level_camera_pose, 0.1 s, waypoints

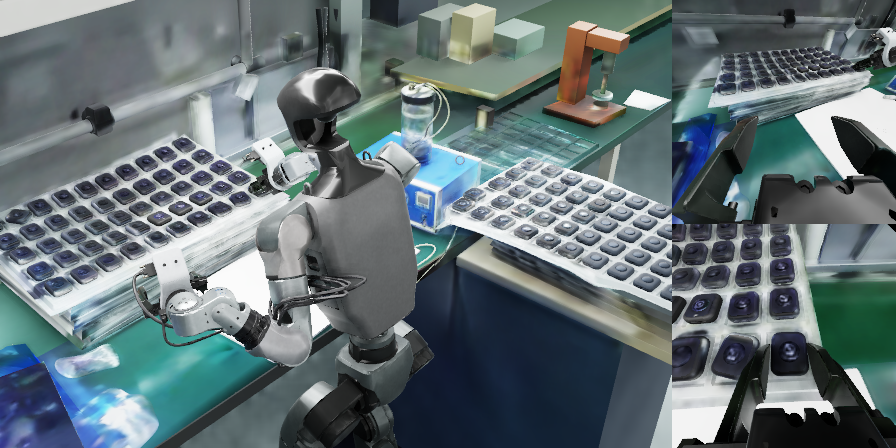R -172 959 1632, -54 61 58, 73 1 68, 40. L -299 894 1185, -38 26 89, 91 -5 40, 82. Camera 1084, 0 54 84, 100 0 0
R457740658446561558573501568040 L425723546462526589591495540082

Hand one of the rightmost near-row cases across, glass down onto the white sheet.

R457740658446561558573501568028
